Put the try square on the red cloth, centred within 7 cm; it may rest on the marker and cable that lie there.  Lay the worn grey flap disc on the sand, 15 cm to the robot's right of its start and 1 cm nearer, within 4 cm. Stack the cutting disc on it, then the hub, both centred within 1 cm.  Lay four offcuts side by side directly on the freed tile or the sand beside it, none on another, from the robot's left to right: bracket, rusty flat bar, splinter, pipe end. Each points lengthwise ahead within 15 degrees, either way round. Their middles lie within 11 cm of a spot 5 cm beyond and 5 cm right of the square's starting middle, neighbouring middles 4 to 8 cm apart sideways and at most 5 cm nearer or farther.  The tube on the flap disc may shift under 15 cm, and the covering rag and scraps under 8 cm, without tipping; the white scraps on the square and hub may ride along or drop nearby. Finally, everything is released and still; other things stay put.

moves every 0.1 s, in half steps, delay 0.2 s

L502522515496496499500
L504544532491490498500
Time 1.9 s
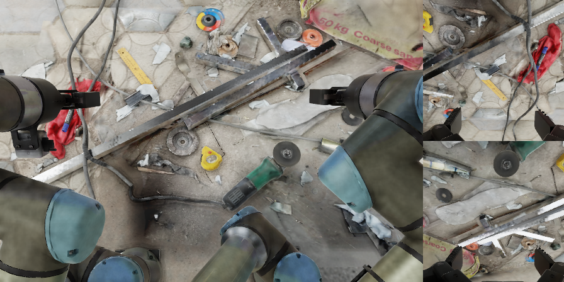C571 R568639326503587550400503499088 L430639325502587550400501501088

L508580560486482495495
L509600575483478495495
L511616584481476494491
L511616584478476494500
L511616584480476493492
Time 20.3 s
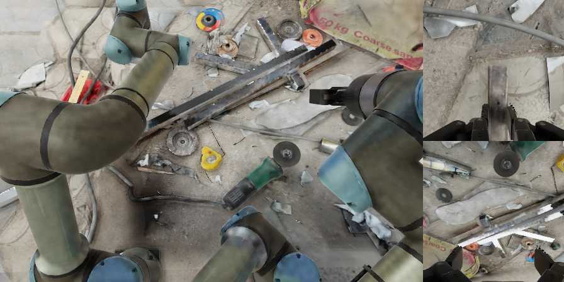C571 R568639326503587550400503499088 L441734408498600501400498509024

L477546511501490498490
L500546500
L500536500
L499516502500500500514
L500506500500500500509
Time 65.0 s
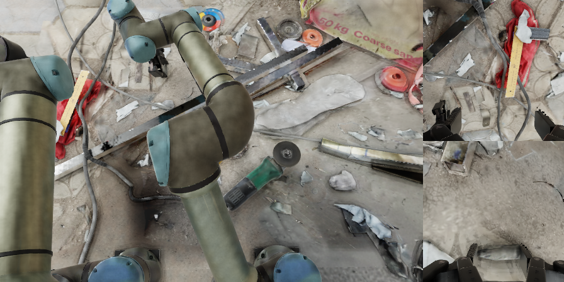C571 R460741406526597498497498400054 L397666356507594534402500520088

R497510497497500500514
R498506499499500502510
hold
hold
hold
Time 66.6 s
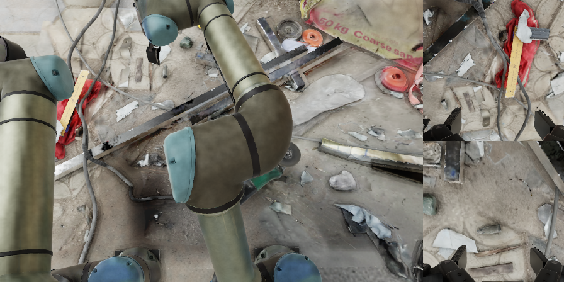C571 R460705401488599503481500402085 L397666356507594534402500520088

R500468494502506515500
R500484497502504507500
hold
hold
hold
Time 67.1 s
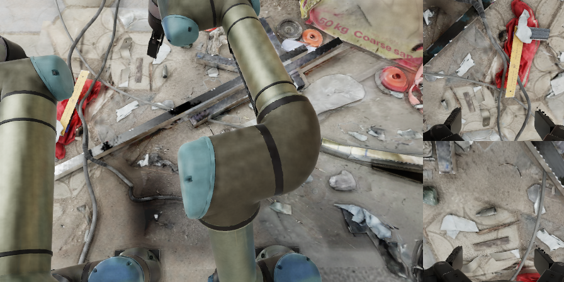C571 R460697400475597507474500403087 L397666356507594534402500520088

hold
hold
hold
hold
hold
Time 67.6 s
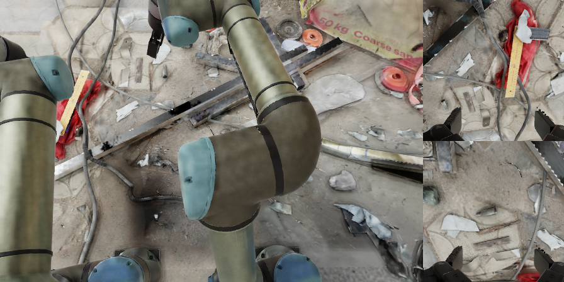C571 R460696400475597507474500403087 L397666356507594534402500520088

hold
hold
hold
hold
hold
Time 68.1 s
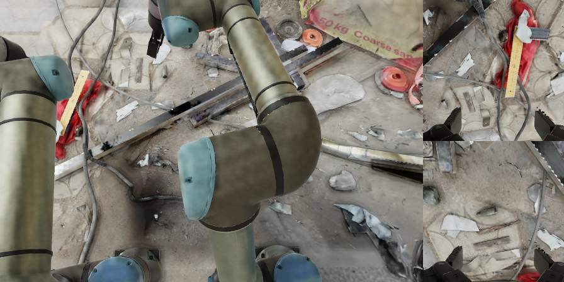C571 R460696400475597507474500403087 L397666356507594534402500520088

hold
hold
hold
hold
hold
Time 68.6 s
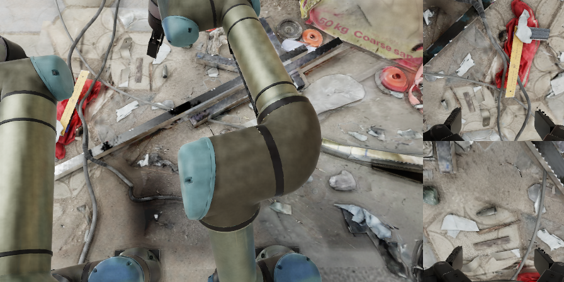C571 R460696400475597507474500403087 L397666356507594534402500520088

done
